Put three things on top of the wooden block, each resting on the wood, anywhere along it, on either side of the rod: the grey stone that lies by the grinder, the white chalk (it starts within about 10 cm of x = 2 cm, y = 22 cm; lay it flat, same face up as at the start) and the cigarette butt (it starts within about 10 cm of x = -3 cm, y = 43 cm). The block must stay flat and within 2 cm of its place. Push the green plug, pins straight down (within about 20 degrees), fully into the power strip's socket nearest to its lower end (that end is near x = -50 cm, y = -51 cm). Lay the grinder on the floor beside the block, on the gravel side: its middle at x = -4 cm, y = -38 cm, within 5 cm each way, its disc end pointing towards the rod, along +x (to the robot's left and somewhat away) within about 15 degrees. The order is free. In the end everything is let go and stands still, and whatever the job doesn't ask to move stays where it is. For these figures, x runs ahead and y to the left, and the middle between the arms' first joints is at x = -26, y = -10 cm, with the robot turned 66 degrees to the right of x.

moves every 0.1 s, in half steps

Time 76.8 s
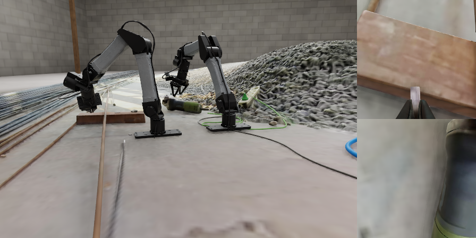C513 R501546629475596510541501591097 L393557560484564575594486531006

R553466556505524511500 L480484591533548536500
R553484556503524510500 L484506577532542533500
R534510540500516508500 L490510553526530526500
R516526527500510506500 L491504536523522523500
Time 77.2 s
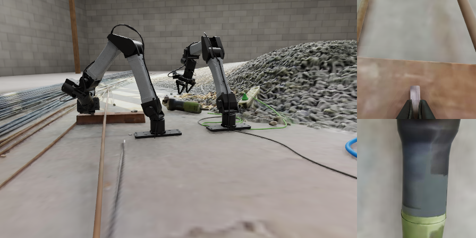C513 R510545637475596514551501586097 L390561569491555583599494514006

R498516515502504506500 L498502521515514517500
R494506508502502506500 L502504516511510509500
R493496506502502506500 L508504512508508506500
R494494502500502506500 L511504511507508502500
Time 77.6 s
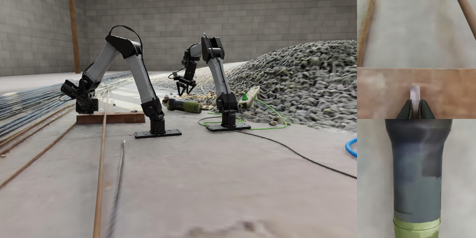C513 R511547639474595515552500585097 L389561570491552585599498512006

R494496500 L513504509505506503514
R494496500 L513504509505506503514
R496496501 L513504509505506503509
R498496501 L510504506504504501500
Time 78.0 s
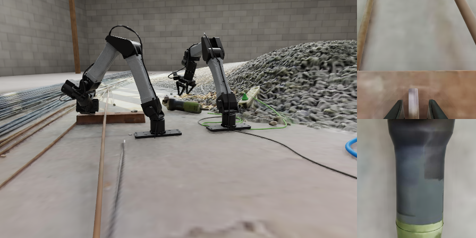C513 R510547639473595515552502585097 L389561571491551585599500511019

L510504506
L509504504
L509504504
L507504502
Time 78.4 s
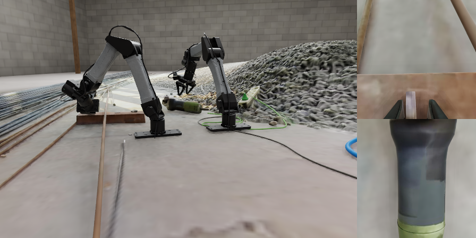C513 R509547638472595515553502585097 L389561571491550586600501510019

L506476492
L505446482
L504424476
L499414475
